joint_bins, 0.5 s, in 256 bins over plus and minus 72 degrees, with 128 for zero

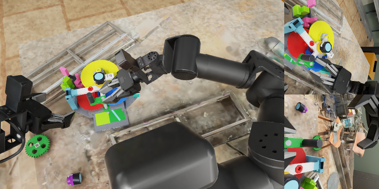R joints -63 -48 61 -119 -59 38 32, 401 31 258, 2 88 -48, 100 -2 2, 34. L joints 52 90 70 -141 99 45 -2, 376 161 327, 50 -65 -58, -80 -61 0, 106. Camera 12 44 877, 48 -18 -86, -35 -94 0

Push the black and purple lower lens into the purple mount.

113 122 127 132 128 146 140 24 128 128 128 128 128 128 128 255
